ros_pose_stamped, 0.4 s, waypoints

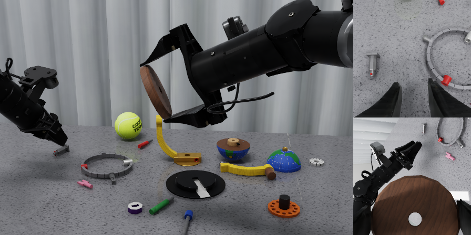R 302 18 227, 41 81 -43, -10 -42 -90, 85. L 467 268 75, 59 -33 -74, -51 -86 -2, 26. Camera -311 -83 391, 94 12 -32, 13 -99 0
right_pose: {position: {x: 0.3017, y: 0.0177, z: 0.2270}, orientation: {x: -0.831, y: 0.152, z: -0.150, w: 0.514}}
right_gripper: {position: 0.0853}
left_pose: {position: {x: 0.4668, y: 0.2683, z: 0.0754}, orientation: {x: 0.898, y: -0.247, z: 0.352, w: 0.087}}
left_gripper: {position: 0.0264}

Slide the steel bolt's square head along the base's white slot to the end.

right_pose: {position: {x: 0.3017, y: 0.0177, z: 0.2271}, orientation: {x: -0.831, y: 0.152, z: -0.150, w: 0.514}}
right_gripper: {position: 0.0453}
left_pose: {position: {x: 0.4930, y: 0.2962, z: 0.0637}, orientation: {x: 0.890, y: -0.237, z: 0.377, w: 0.102}}
left_gripper: {position: 0.0263}
